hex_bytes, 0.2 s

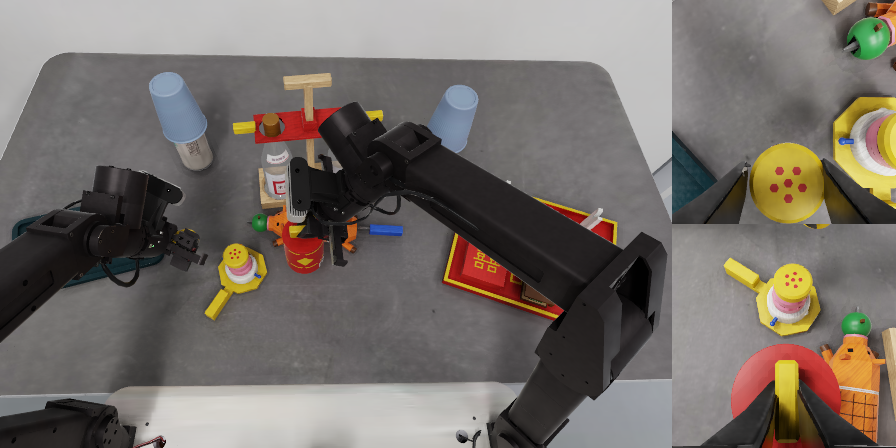R -32 583 291, -56 83 -5, -10 0 100, 12. L -238 658 308, 21 89 41, 89 0 -45, 43. Camera 747, 3 89 46, 100 -3 0

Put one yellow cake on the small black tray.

800800800800800800FFF72C5F98548028117FCFFF
